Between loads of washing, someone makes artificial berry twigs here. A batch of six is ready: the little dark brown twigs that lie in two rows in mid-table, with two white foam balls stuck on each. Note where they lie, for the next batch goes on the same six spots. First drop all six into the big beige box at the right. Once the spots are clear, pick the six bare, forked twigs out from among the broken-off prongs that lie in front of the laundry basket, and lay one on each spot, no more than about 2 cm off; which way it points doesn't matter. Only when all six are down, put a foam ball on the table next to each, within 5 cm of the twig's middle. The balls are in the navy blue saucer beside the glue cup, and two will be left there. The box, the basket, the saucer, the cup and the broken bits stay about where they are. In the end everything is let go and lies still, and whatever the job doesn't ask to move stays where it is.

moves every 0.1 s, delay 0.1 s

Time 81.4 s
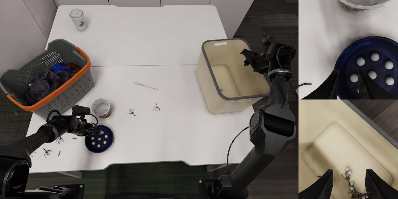C561 R624655376517587546576518438039 L438703313509597522598496481024

L420514494503482503500
L429514494502482503500
L438515493500484502500
L456512493500487501500
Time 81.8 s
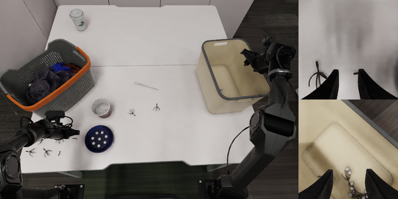C561 R624655376517587546576518438039 L412707311502597525600498501024

L470509494500490501500
L483504499501494501500
L491502501501497501500
L495501502
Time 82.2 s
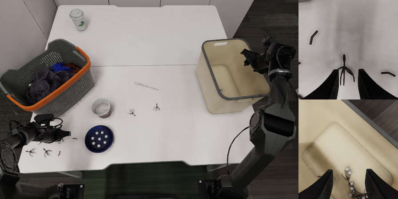C561 R624655376517587546576518438039 L404710309500597524599498511024

L496501502
L497501502
L497501502
L497500502
L498500501
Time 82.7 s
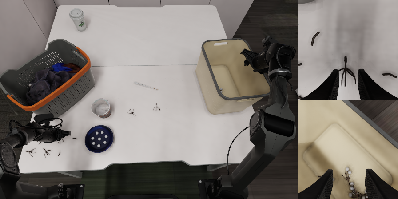C561 R624655376517587546576518438039 L403710309499597525599498511024

hold
hold
hold
hold
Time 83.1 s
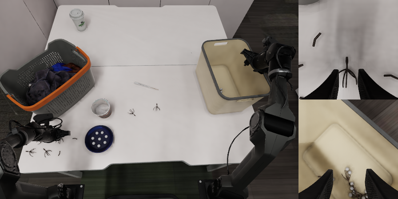C561 R624655376517587546576518438039 L403710310499597525599498511024

L499506502
L498512504
L498516506
L498516506
L499513505
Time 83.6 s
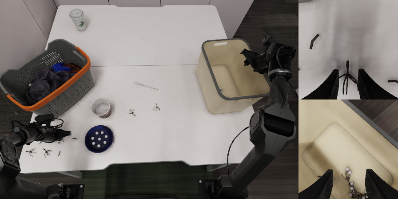C561 R624655376517587546576518438039 L402714310499597524599498512024

L499509504
L499506503
L500504502
L501505500500500500495
